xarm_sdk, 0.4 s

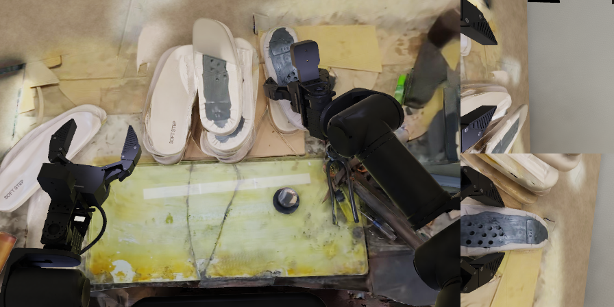R 637 -155 40, 62 16 -76, 25 -97 0, 89. L 481 230 199, 95 -14 -26, -14 -99 2, 108. Camera 151 -7 1094, 27 0 -96, -2 -100 0
right.set_servo_cartesian([636.9, -155.1, 39.5, 179.9, -40.1, 14.5])
right.set_gripper_position(698)
left.set_servo_cartesian([480.9, 230.4, 199.5, 175.5, -74.6, -3.8])
left.set_gripper_position(850)

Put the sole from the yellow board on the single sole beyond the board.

right.set_servo_cartesian([638.2, -154.0, 40.3, 180.0, -40.2, 14.8])
right.set_gripper_position(800)
